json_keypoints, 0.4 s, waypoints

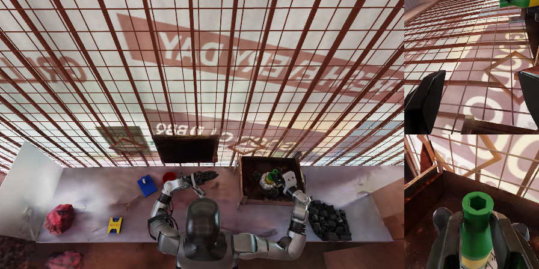R 313 -313 232, 83 45 -33, 48 -88 0, 22. L 293 -33 259, 22 -95 23, 25 -18 -95, 69. Camera -89 0 1191, 54 3 -84, 4 -100 -2
{"right": {"points": [213.3, -366.9, 270.9, 303.0, -294.4, 231.7, 323.0, -331.5, 231.6]}, "left": {"points": [267.1, 80.9, 230.5, 304.5, -40.7, 216.2, 282.3, -24.9, 300.9]}}

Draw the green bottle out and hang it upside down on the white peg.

{"right": {"points": [213.6, -366.8, 319.5, 308.3, -302.8, 281.8, 317.9, -320.3, 281.4]}, "left": {"points": [267.2, 80.9, 230.6, 304.6, -40.8, 215.8, 282.1, -24.8, 301.5]}}
